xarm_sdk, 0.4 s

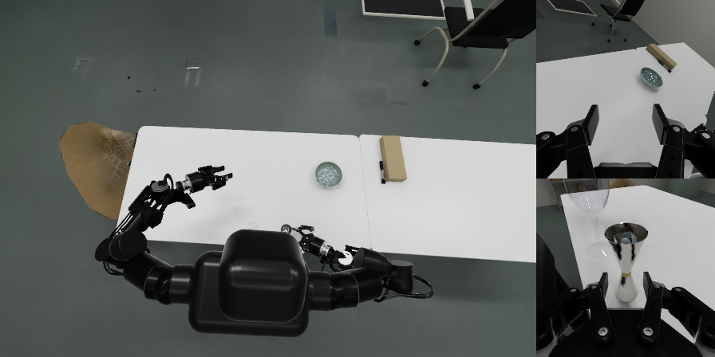R 203 -141 56, 40 83 -38, 90 -44 0, 51. L 418 135 247, 50 -79 -37, -65 -62 45, 63. Camera 42 -32 1212, 34 0 -94, 4 -100 2
right.set_servo_cartesian([203.5, -141.1, 56.2, -179.4, -67.4, 63.5])
right.set_gripper_position(498)
left.set_servo_cartesian([417.7, 134.9, 246.6, 129.3, -54.8, -1.5])
left.set_gripper_position(617)

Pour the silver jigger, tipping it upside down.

right.set_servo_cartesian([214.7, -119.1, 49.1, -179.8, -67.9, 64.0])
right.set_gripper_position(46)
left.set_servo_cartesian([417.7, 134.9, 246.7, 129.4, -54.8, -1.7])
left.set_gripper_position(630)
